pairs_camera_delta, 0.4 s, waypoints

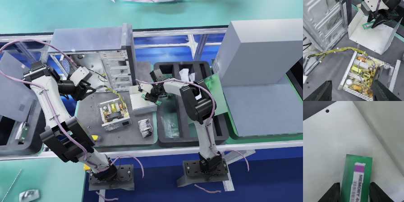R -27 -25 1016, -50 27 82, 33 -82 47, 28. L -273 -59 742, 54 -6 84, 67 64 -39, 39. Camera 1001, 0 -50 -86

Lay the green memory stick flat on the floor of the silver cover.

R: position x=-55 y=+1 z=-14 rotation rx=+1.3 ry=+0.6 rz=+1.9 grip=-5 | L: position x=+0 y=+0 z=-1 rotation rx=+0.0 ry=+0.0 rz=+0.2 grip=+1
